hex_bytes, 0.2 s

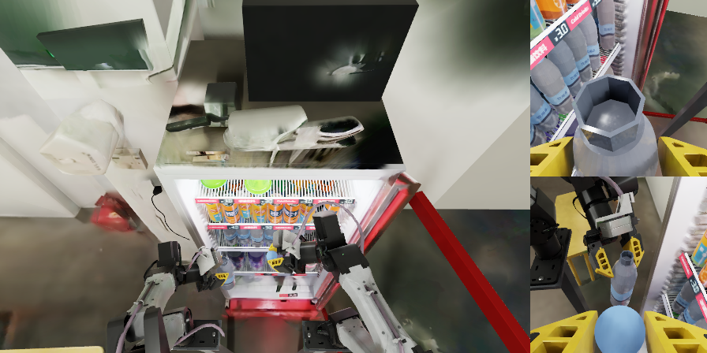R 13 778 272, -90 44 8, 9 0 100, 29. L -148 931 289, 79 51 33, 41 -4 -91, 52. Camera 1448, -1 82 57, 100 1 0

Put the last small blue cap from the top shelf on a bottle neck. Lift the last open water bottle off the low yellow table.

7F67D185E8517FB7D7FFF8A08B587771580986AE09
